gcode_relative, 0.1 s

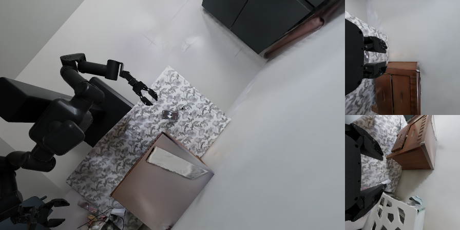R 268 -452 434, 75 29 -59, 36 -93 1, 82. L 271 405 371, 97 -12 -23, -13 -99 -2, 30. Camera 463 351 1589, -3 5 -100, 81 59 0

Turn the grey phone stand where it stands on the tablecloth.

T2 G91 G1 X1.0 Y0.3 Z-2.8 A0.3 B-0.2 C1.5 S30.5
